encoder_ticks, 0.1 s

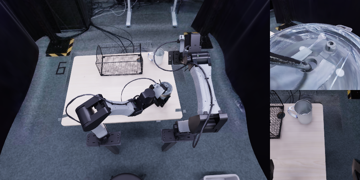R joints 0 76 89 -59 0 0, 348 -227 327, 70 0 -72, 1 -100 0, 97. L joints -62 89 37 32 -8 -2, 227 -150 156, 56 -76 -33, -81 -59 -1, 87. Camera -196 25 949, 49 0 -87, -5 -100 -2
2050,2912,3066,1371,2048,2048,97,1339,3063,2472,2415,1957,2020,87

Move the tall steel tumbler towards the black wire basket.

2050,2912,3066,1371,2048,2048,98,1341,3058,2474,2419,1961,2016,81
